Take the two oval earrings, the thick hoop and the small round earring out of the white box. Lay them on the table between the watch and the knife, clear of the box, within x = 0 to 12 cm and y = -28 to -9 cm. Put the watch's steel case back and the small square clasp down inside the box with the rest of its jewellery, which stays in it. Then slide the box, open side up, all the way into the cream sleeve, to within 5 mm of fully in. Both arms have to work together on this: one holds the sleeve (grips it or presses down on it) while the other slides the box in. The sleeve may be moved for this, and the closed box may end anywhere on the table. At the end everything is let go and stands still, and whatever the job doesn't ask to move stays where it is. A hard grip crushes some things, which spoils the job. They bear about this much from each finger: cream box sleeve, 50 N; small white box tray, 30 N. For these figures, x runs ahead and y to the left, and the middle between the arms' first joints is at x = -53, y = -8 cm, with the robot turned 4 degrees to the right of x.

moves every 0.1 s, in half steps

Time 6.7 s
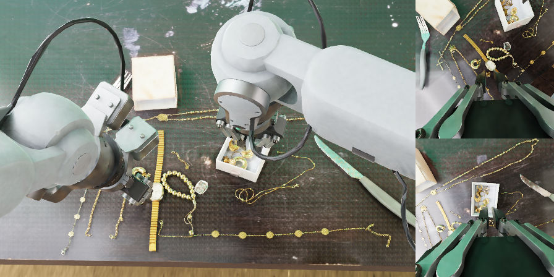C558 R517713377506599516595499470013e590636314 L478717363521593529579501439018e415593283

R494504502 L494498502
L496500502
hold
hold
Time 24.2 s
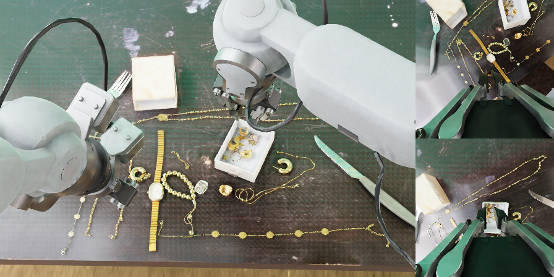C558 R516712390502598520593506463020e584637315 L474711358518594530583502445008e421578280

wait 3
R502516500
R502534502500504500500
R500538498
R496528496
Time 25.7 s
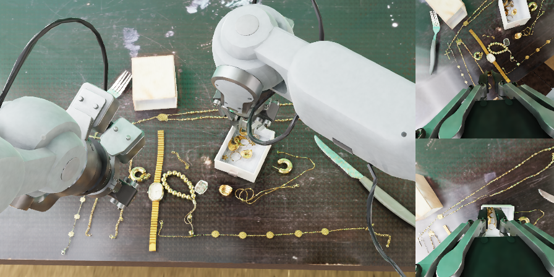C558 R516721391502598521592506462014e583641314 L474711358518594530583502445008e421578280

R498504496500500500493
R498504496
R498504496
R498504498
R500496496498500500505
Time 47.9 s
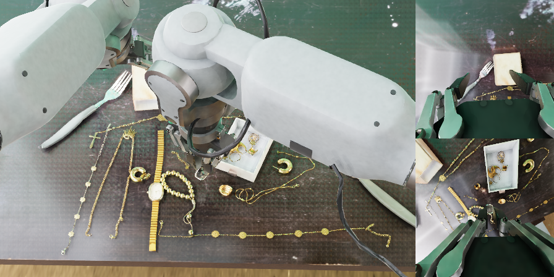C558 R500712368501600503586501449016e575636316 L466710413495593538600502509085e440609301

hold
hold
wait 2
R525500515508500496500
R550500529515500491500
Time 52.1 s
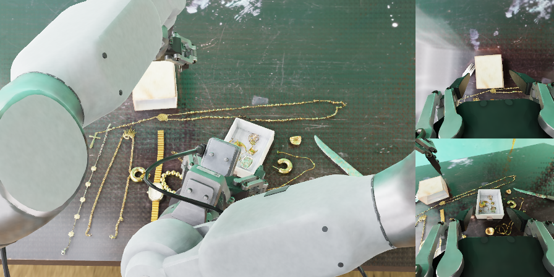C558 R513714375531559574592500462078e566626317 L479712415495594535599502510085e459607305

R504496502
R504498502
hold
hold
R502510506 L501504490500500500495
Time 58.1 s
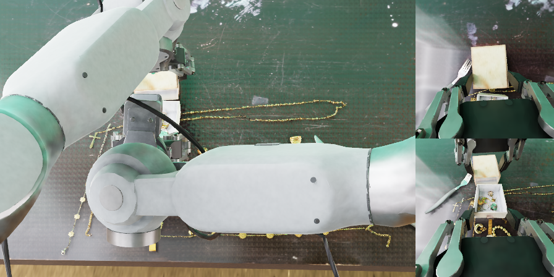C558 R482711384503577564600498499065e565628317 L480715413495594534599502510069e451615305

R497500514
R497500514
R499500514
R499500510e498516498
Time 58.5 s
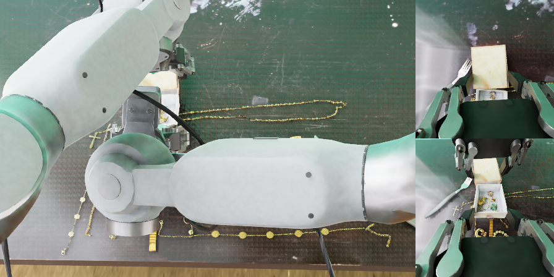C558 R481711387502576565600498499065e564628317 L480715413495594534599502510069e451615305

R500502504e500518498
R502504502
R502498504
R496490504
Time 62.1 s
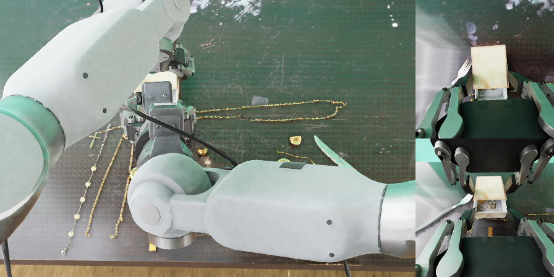C558 R481715401491559580599501511066e571645314 L480716413495594534599502510069e452615305

R498500498500500500508
R500500500500500500505
hold
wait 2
R503498480
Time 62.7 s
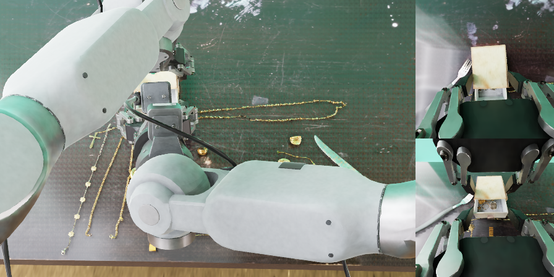C558 R481715401491559580599501510073e571645314 L480716413495594534599502510069e452615305

R504494462
R498494458
R498496464498498498500
R501498478e508516494
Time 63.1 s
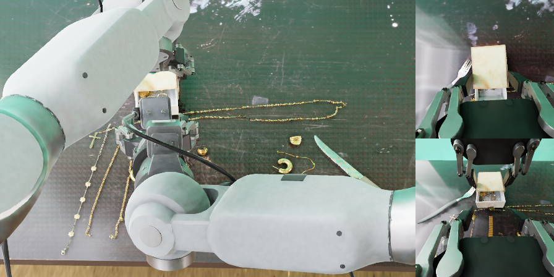C558 R481713394491559580599500511073e573645313 L480716413495594534599502510069e451615305

R503498488e506518494
R502502494498502500472
R500500498500500498472
R498498500500500500481
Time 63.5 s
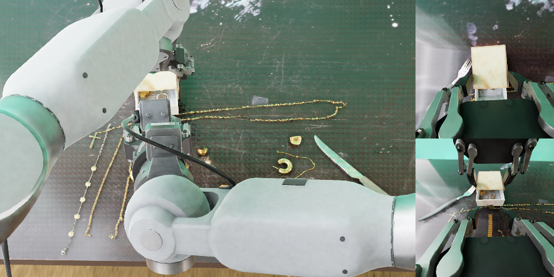C558 R482713393492560580599500511048e574647313 L480716413495594534599502510069e451615305

R500498500500500500495
hold
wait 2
R499500518
R498500532
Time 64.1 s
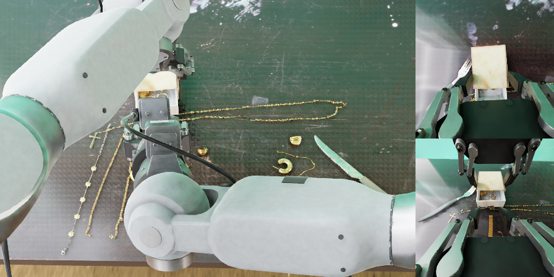C558 R481714394491560580599499511045e574646313 L480716413495594534599502510069e451615305

R500498532
R500498526
R497500522e494514496
R499498520e494516494
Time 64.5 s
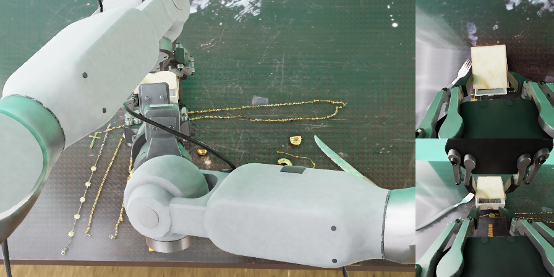C558 R481713399492559580599499511045e572647313 L480716413495594534599502510069e451615305

R499504516
R499502514
R497502514
R497500516
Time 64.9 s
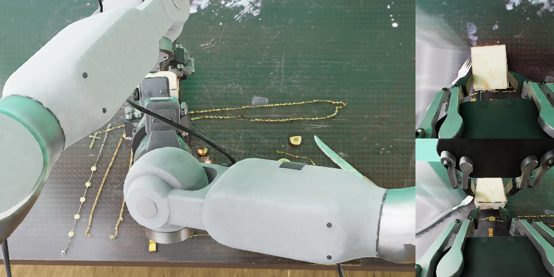C558 R481714402492560580599499511045e571648312 L480716413495594534599502510069e451615305

R499500512
R500498508
R502498506
R502498506
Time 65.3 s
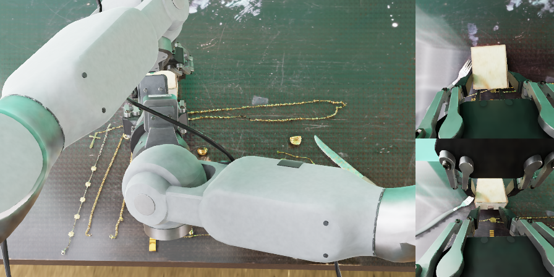C558 R480714403491560580599499511045e571648312 L480715413494594535599502510069e451615305

R504498506
R504500504
R504498504
R504498506
R504500504
R511492481 L504500498
R519484457 L504500498
R531472454 L502506500
R538462460 L500512500
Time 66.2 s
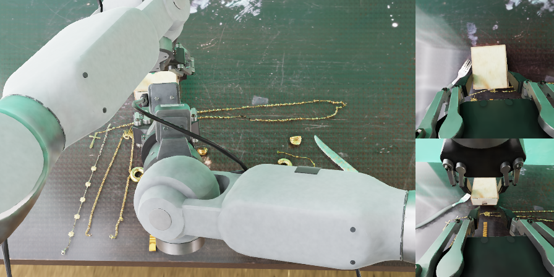C558 R487710397492560580599499510045e578647313 L480716413495594534600502510069e452615305

R550456471e568496494 L500516500e494522500
R523472477e540504494 L498512500e494520500
R523476475 L500514500
R540470470 L496518502
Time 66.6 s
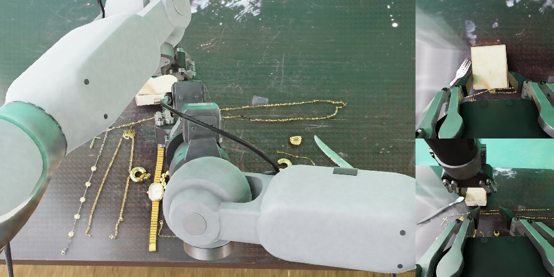C558 R495703393492560580599499510045e588646312 L481718413495594534600502510069e451618305

R531474484 L498520500
R501490490 L498516500
R494500494 L496508502e496518498
R496502496 L496506502e494516498
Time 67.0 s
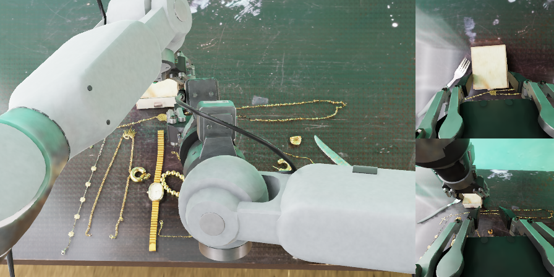C558 R497701392492559580599500510045e592644311 L481720413495594535600502509069e452619305

R496502496 L500506500500498498514
R496502496 L496504502500498500513
R496502496 L494504502500500500510
R498502496 L496502500
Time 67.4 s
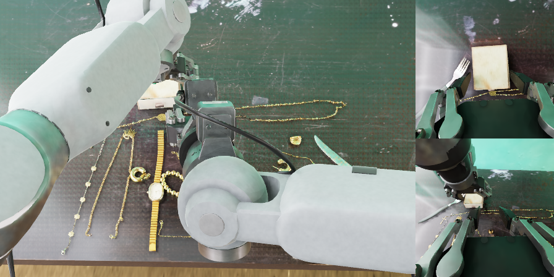C558 R497701391492559580599500511045e592644311 L480721413495594534600502510080e452620305

hold
hold
hold
L500476502
L500454500
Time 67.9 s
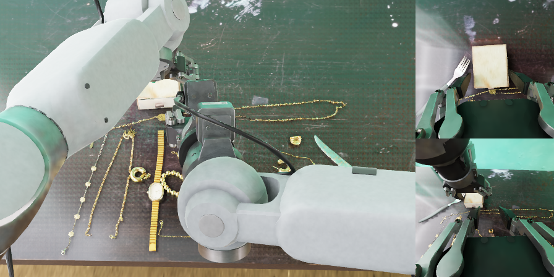C558 R497701391492560580599500511045e592644311 L481718413496594534599501510080e451618304

L494440500
L490448493
L491458489
L495468490
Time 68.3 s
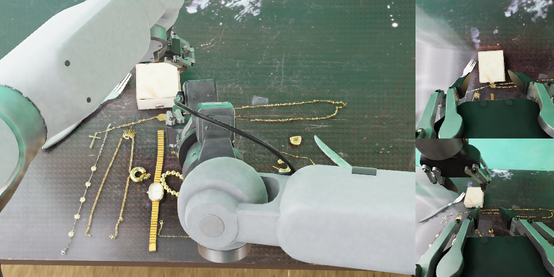C558 R497701391492560580599500511045e592644311 L479708412495594535599502510080e448610303

L498478494
L500482494
L496486492
L492486492e478502495
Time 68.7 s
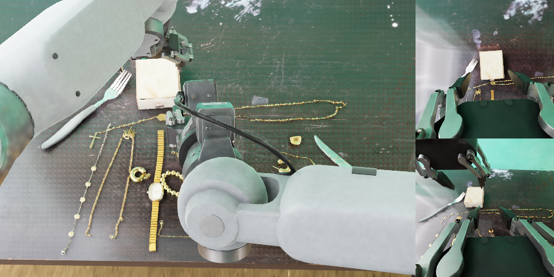C558 R497701391492560580599500511045e592644311 L478705410495594535600502510080e446607303

L494488492e478506495
L500490492
L500492492
Re498488504 L498490494
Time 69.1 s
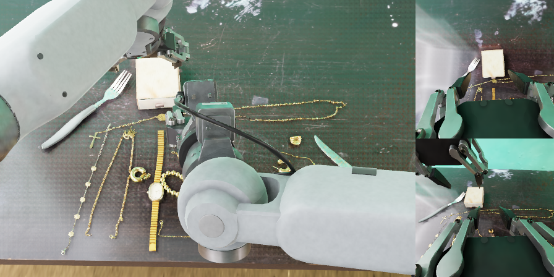C558 R497701391492560580599500511045e592644311 L477703409495594535600502510080e443606302

Re498488504 L500492496
R498494504
R496496502 Le496510500
Le496510500
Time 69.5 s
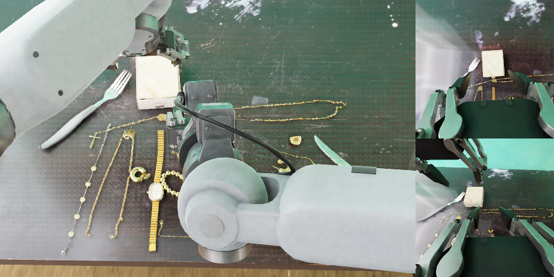C558 R497701391492560580599499511045e592643312 L477701409495594535600502510080e442605301

hold
L500506498
hold
hold
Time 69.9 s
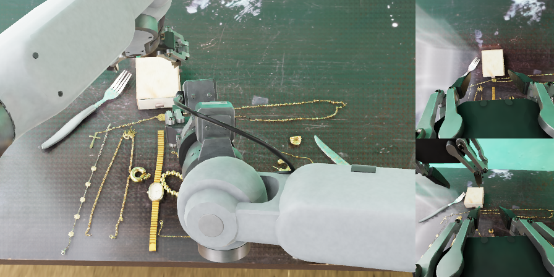C558 R497701391492560580599500511045e592643312 L477702409495594534600502510080e442606301

hold
hold
hold
hold
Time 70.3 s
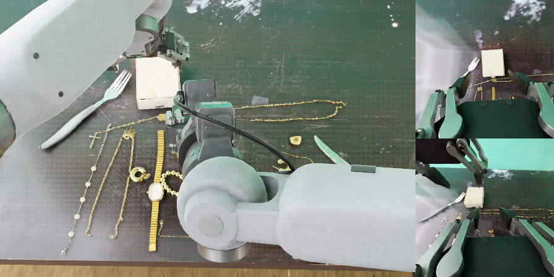C558 R497701391492560580599500511045e592643312 L477702409495594534600502510080e442606301

hold
hold
hold
hold
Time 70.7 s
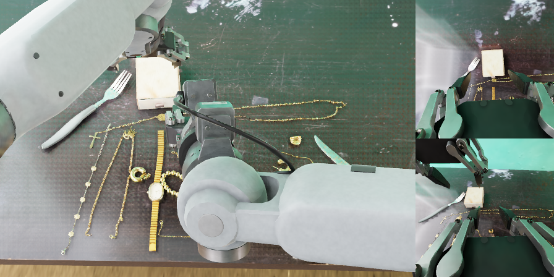C558 R497701391492560580599500511045e592643312 L477702409495594535600502510080e442606301

hold
hold
hold
hold
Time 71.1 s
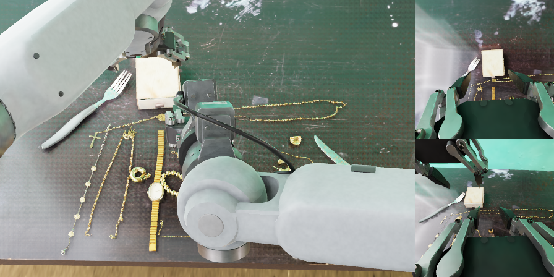C558 R497701391492560580599500511045e592643312 L477702409495594535600502510080e442606301

done
